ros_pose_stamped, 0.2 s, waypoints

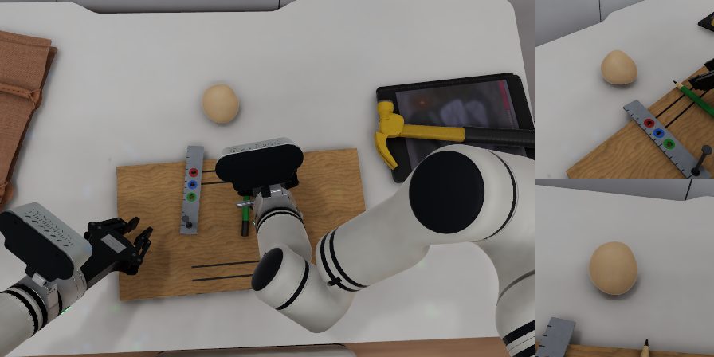R 378 -19 59, 60 3 -80, 15 -99 7, 41. L 280 164 93, 54 -44 -72, -62 -78 1, 19. Camera 150 13 853, 26 -4 -97, -3 -100 4
right_pose: {position: {x: 0.3785, y: -0.0193, z: 0.0594}, orientation: {x: 0.945, y: 0.082, z: 0.317, w: 0.012}}
right_gripper: {position: 0.0415}
left_pose: {position: {x: 0.2803, y: 0.1640, z: 0.0932}, orientation: {x: 0.877, y: -0.302, z: 0.350, w: 0.129}}
left_gripper: {position: 0.0193}

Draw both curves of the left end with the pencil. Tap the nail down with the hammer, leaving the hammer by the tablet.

right_pose: {position: {x: 0.4097, y: -0.0798, z: 0.0750}, orientation: {x: 0.917, y: 0.263, z: 0.301, w: 0.010}}
right_gripper: {position: 0.0441}
left_pose: {position: {x: 0.3078, y: 0.1007, z: 0.0904}, orientation: {x: 0.915, y: -0.206, z: 0.335, w: 0.094}}
left_gripper: {position: 0.0194}
